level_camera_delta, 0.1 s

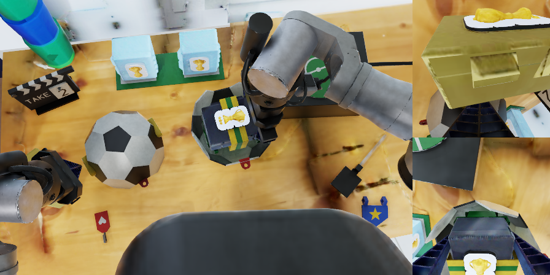R 104 779 257, 1 100 1, 26 0 -97, 90. L -293 832 151, 8 94 32, -62 -21 76, 0. Camera 888, 0 97 26, 100 0 0

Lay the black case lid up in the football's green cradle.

R502498500500501500460 L500500500500500500500
